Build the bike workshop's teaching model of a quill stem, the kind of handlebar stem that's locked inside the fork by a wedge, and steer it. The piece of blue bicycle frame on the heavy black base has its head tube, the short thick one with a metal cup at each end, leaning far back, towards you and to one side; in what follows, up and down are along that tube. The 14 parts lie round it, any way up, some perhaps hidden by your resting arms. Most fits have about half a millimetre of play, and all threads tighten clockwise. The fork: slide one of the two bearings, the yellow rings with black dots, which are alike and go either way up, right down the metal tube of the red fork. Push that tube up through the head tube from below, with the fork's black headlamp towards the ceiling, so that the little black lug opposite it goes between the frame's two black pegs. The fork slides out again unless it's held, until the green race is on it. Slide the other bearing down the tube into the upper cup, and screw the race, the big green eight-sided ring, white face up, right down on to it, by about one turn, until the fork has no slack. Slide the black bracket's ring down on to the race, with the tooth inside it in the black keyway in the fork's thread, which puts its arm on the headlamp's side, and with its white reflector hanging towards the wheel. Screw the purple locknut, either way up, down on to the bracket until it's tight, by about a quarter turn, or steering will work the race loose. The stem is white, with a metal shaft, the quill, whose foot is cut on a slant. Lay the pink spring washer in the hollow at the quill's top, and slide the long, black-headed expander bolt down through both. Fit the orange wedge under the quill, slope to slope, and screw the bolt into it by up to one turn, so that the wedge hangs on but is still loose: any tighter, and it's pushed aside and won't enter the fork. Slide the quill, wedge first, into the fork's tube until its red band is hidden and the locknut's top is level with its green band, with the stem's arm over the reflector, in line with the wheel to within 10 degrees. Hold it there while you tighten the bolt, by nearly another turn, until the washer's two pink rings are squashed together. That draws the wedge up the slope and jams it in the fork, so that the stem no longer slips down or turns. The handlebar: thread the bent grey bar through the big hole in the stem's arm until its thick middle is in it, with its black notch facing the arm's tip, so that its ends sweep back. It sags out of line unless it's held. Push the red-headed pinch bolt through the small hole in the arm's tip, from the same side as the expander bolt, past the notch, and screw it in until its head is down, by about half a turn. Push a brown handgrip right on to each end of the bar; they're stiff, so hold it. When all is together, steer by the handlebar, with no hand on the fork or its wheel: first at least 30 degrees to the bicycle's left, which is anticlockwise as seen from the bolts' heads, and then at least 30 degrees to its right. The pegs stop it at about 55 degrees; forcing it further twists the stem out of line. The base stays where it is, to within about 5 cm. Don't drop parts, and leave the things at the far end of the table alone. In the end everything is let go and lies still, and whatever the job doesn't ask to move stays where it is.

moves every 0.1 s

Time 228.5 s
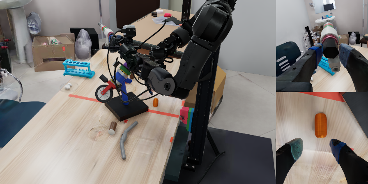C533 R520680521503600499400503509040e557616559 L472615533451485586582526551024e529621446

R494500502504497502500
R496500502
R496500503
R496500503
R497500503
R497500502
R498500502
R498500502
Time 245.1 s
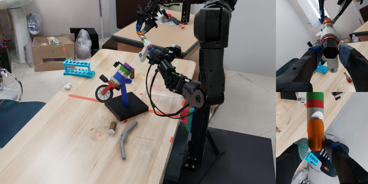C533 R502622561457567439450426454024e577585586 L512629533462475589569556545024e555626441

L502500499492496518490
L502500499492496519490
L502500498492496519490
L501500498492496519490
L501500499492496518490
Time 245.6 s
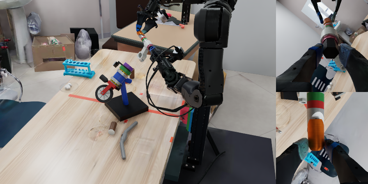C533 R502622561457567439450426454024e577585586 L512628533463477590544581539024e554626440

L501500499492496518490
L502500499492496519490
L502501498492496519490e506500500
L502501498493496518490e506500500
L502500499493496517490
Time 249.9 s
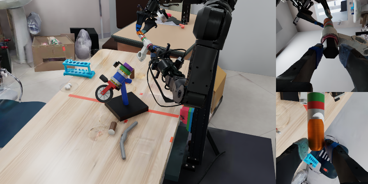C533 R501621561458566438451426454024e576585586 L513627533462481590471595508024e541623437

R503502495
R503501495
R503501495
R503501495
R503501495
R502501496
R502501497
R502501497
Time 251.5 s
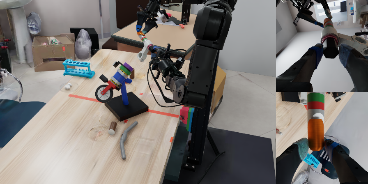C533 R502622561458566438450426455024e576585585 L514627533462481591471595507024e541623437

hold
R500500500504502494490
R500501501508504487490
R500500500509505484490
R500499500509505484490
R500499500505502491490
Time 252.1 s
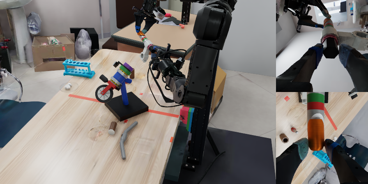C533 R502622561471580448433444451024e571584585 L514627533462482591471595507024e541623437

hold
hold
hold
R500500500
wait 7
R499499502
R498499503
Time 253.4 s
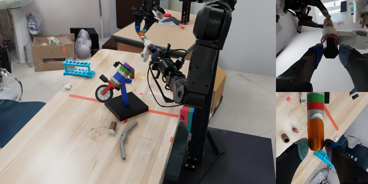C533 R502622561473581449431446451024e570583585 L514627533462481591471595508024e541623437

R498499505
R497498506
R496498507
R496498508
R496498508e500494501
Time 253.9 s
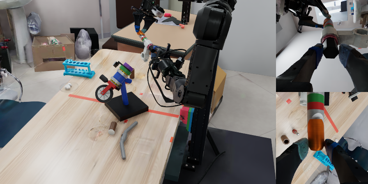C533 R502621561475581447432446451024e568583585 L514627533462481590471595508024e541623437

R497499507502501502490e501494501
R497498506502501502490
R498499506
R498499506502502502490
R498499505
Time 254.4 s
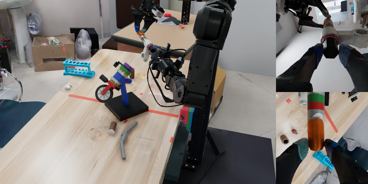C533 R501621561475581447432446450024e568582585 L513627533462481590471595508024e541623437

R498499505
R500500500500500500490
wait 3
R501501498
R502501495
R503502494
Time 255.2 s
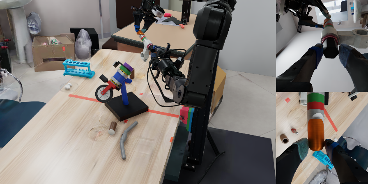C533 R501621561473581448432446451024e569582585 L513627533462481590471595508024e541623437

R503502495
R503502496
R503501496
R503501496
R502501496
R502501496
R502501496
R501501497
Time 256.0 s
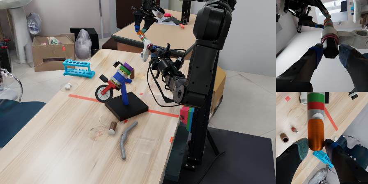C533 R501622561472581449432446450024e569582585 L513627533462481590471595508024e541623437

R501500497
R501500498
R502500498
R501500498
R501500498
hold
hold
R500500500
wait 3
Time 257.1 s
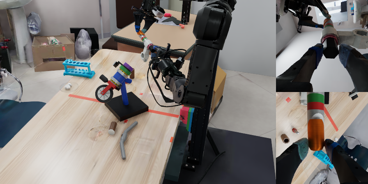C533 R502621561473581448432446451024e569581585 L514627534462481591471595508024e541623437

hold
R500500500504502494490
R500502502505501489490
R500500502504500492490
R499499502
R500500502
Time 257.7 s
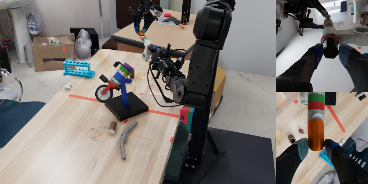C533 R502622561481585451427455449024e565576585 L514627533462481591471595508024e541623437

hold
hold
R500500500500500500490
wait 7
R499500502
R498499503
R498499505
R497498506
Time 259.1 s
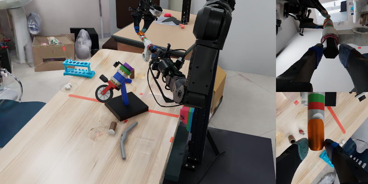C533 R502622561483585450427455449024e565576585 L514627533462481591471595508024e541623437

R497498506e498509499
R496498508e498510499
R496499507
R497499507502502502490
R497499507502502502490
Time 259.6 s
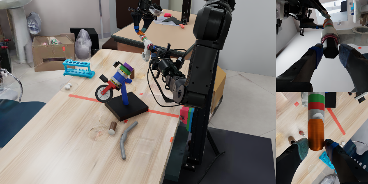C533 R502621561484585449427455449023e564578585 L514627533462481591471595508024e541623437

R497499506
R497499506
R497499506
R497499505
R500500500500500500490
R500500500
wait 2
R501501498
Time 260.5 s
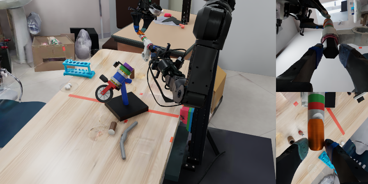C533 R501621561483584449427455449023e564578585 L513627533462481590471595508024e541623437

R502501497
R503502496
R504502495
R503502495
R503501496
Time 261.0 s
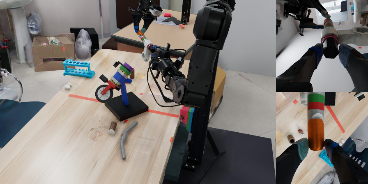C533 R501621561481585451427455449023e565576585 L513627533462481590471595508024e541623437

R502501496
R502501496
R502501497
R502501497
R502501497
R502501497
R502501498
R501500498
R501500498
R501500498
R501500498
hold
R500500500
hold
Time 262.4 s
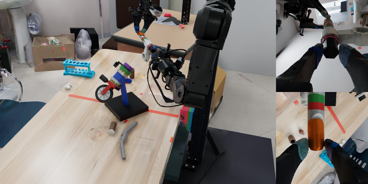C533 R502622561482585451426455449023e565576585 L514627533462481591471595508024e541623437

hold
hold
hold
R499500502
R498499504
R497499505
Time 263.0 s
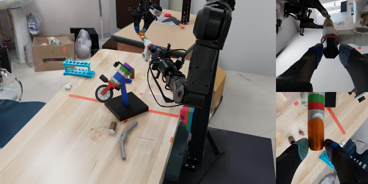C533 R502622561483584449427455449023e564576585 L514627533462481591471595508024e541623437

R496499507
R496498509e498508499
R496498510e499510499
R495499509502503502490
R496499508503503502490
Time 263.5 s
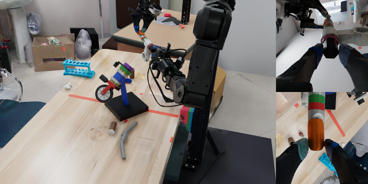C533 R502621561486584447427455448023e563579584 L514627533462481590471595508024e541623437

R496499508503502502490
R496499508503502502490
R496499508503503502490
R497499507502502502490
R500500500500500500490
R500500500
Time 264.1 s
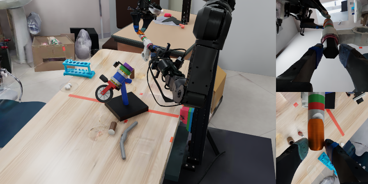C533 R501621561485584448427454448023e563579584 L513626534462481590471595508024e541623437

hold
hold
L500500500499499500516
L500500500499500500516
L503502494500500500513
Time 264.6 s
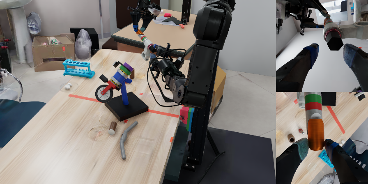C533 R501621562484585450427455448023e563579584 L513627534462481590471595507037e541623437

R501500496 L504501490
R501500497 L505503489
R502500498 L505501491
L504501493
L502499493
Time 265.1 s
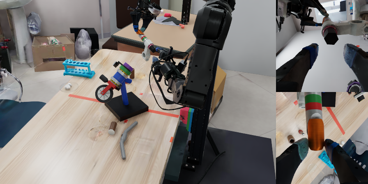C533 R501621562484584449427455448023e563579584 L516628529461482590472596507038e539621433

L502499493
L503499493
L501499496
hold
hold
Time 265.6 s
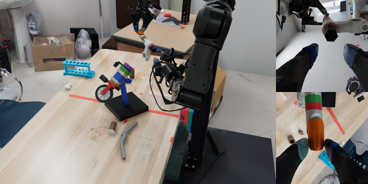C533 R501621562484584449427455449023e563579584 L517629527462482591471596507038e538619432

hold
hold
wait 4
R510501511497503502490 L496499500502498496500
R520501523494507503490 L491497500505496492500
R532501540493513505490 L486495500510494487500
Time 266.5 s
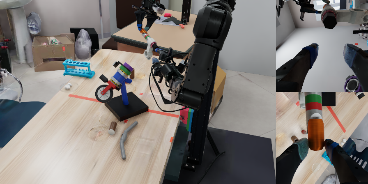C533 R506621568478580444425450457023e570579586 L514628526458480588477597511038e538620432

R538500545491515506490 L482493500512492484500e514509509
R540497549492518508490 L479495500513491483500e517510510
R538494548492520510490 L480495500514491481500
R515495537491522509490 L479495500514490480500
R493497525490524508490 L478493500515490479500
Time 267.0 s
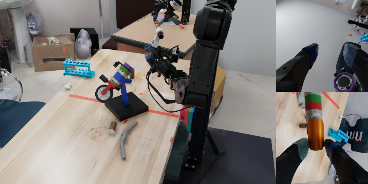C533 R521619588451567444425435488023e589576586 L505626526440477577502596529038e542623437

R468506500486521505490 L477492499516490479500
R458516486482519500490 L477491499517490480500e518509518
R460526467479515496490 L480492500514491483500e520509517
R469530458477513493490e485524498 L485495500511492485500
R482526451476508498490e493523496 L493499500506496492500
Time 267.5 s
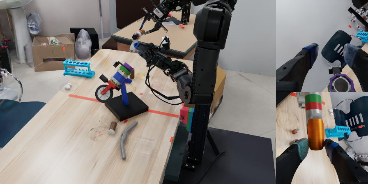C533 R503627581432551447428440535023e583582586 L495623526423482561523581554038e547626444

R487517448475505506490 L497500500502499497500
R491511450475504510490 Le513502504
R491508452476504512490 Le516502505
R494506456478503511490
R496505462481503509490
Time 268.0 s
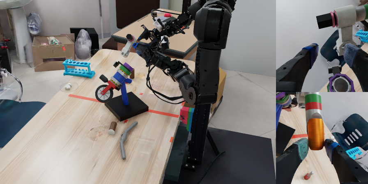C533 R498633557421512440443452566023e581594583 L494623525421483560525580555038e551627445

R496503474486503507490
R497501480490501505490
R498499491495501503490 Le511501504
R499499498 Le510501504
R499498500
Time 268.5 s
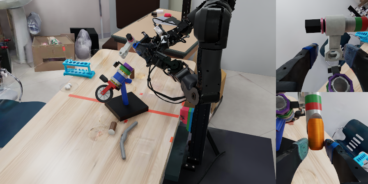C533 R497634551419501441446457573024e580599580 L494623525421483559525579556038e553627446

R498497500
R498497499
R499497499
R499498499
R499498499
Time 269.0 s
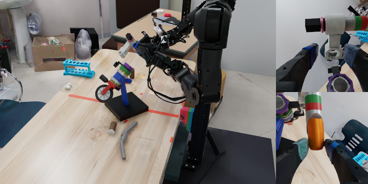C533 R497634551419500441447457573024e580599580 L494623525421483559525579556038e554627446

hold
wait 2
L501503500502499501500
L501505499503499501500
L501509498503499501500
L501509498504500502500
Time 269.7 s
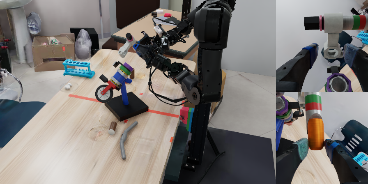C533 R497633551419500441447457573024e579599580 L494624525421479558522578559038e554628447

L500510498504500501500e511501507
L500507499e514501508
L499505498
L500502499
hold
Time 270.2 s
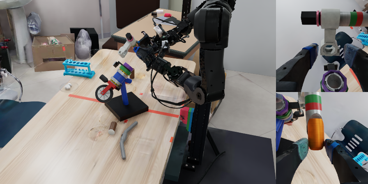C533 R497633551419500441447457573024e579599580 L495626525422477557522576561038e557628449

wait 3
L492499504
L487497508
L485495509
L491496505
L493497504e500501508
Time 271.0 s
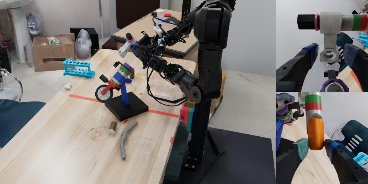C533 R497633551419500441447457573024e579599580 L491625528422477558522576561038e555628452

L492498505e500501509
L492497505
L493498505
L493497505
L494497504
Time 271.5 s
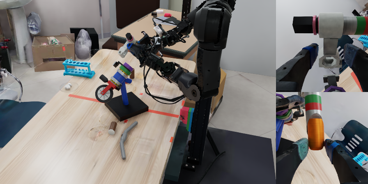C533 R497633551419500441447457573024e579599580 L488625530421477557522576561038e554629455

L494497504
L496498502500499500462
L498499501500499500462
L499500500500500500476
L499500500500500500481
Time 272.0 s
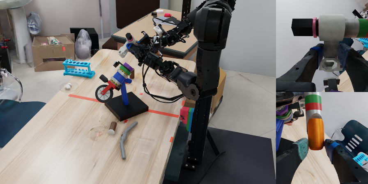C533 R497633551419500441447457573024e579599580 L487624530421477557522576561020e554629456

L499500500500500500480
L499500500500500500480
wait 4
R501501500500500500516
R501501500500500500516
R505501503500500500513
R509503507 L500495500
R511504508 L500495500
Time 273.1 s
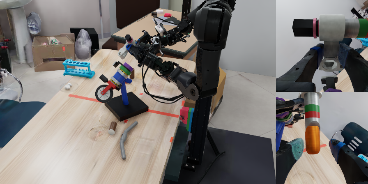C533 R498632551420497441447457573038e580599580 L486626531421479558523577560020e553629456

R510505508 L500496500
R508504506 L500497500
R507504507 L500498500
R508504506
R508505506
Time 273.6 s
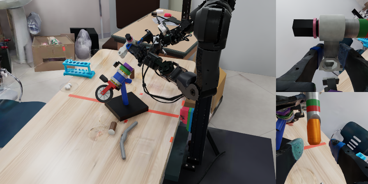C533 R502632554419497441448456573038e582597581 L486625531421478557523576561020e553629456

R506505505
R503505503
R502504502
R502504502
R502505502
R502505502
R502503501
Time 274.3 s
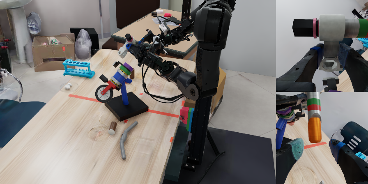C533 R503632555419498441447457573038e582597581 L486625531421478557523576561020e553629456

R501502501
hold
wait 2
L495486499499503505490
L489472498497507509490
L484453497496511514490
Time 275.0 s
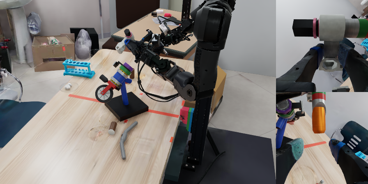C533 R503632555419498441447457573038e583596581 L484618531428474564521580557020e548628453

L482442496495514517490
L492436497494516519490
L501437498494516520490
L514444503494518519490
L519451503494518519490
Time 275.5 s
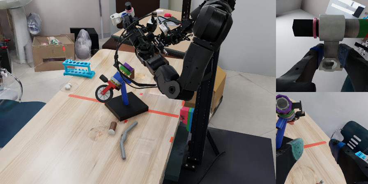C533 R503632555419498441447457573038e583596581 L483591531457464583510589545020e533623445

L527463505493519518490
L530472506493518516490
L531490507491518514490
L532503507489519513490
L520528503484515512490
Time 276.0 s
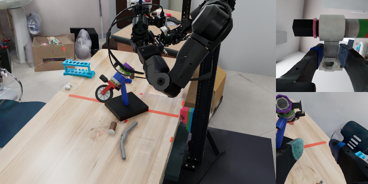C533 R503632555419498441447457573038e583596581 L500581535504472596495596528020e522614440

L508545499481511513490
L493554496478503513490
L486551494478499514490
L485541495479496515490
L486534496479495516490
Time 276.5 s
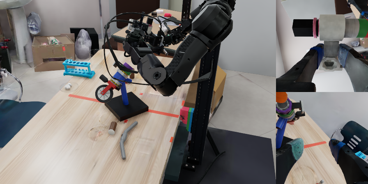C533 R503632555419498441447457573038e583596581 L500603534512512599470595492020e517608435

L488521499480495516490
L488513501481495517490
L496506504482498518490
L504504505481501517490
L516504506482508514490
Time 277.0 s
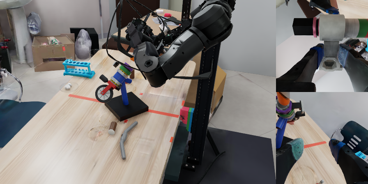C533 R503632555419498441447457573038e583596581 L500610535503548588444573461020e511601438

L523506506483511512490
L512508502489507507490
L501508498495504503490
L493508497497500502490e496490497
L492507497498498501490e496490497
